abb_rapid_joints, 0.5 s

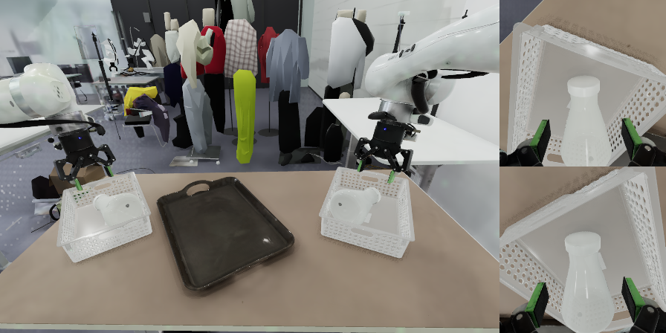R joints -1 23 1 -93 10 106 46, 627 -378 103, -15 17 -97, -76 -66 0, 82. L joints 1 21 9 -95 -13 106 -40, 615 467 104, -13 -18 -97, 82 -57 -1, 82. Camera -7 -37 487, 88 4 -47, 3 -100 -4
T_ROB_R: MoveAbsJ [-1.1,23.3,0.7,-92.5,10.3,106.3,46.1], vmax, fine, tool0;
T_ROB_R: g_MoveTo 82.0;
T_ROB_L: MoveAbsJ [1.4,21.2,8.6,-94.7,-12.7,106.3,-39.7], vmax, fine, tool0;
T_ROB_L: g_MoveTo 81.9;

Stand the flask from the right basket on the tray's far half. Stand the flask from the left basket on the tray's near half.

T_ROB_R: MoveAbsJ [-0.9,24.6,0.7,-95.1,10.7,110.2,45.7], vmax, fine, tool0;
T_ROB_R: g_MoveTo 80.6;
T_ROB_L: MoveAbsJ [1.0,22.0,8.6,-98.1,-13.3,110.5,-39.2], vmax, fine, tool0;
T_ROB_L: g_MoveTo 80.7;
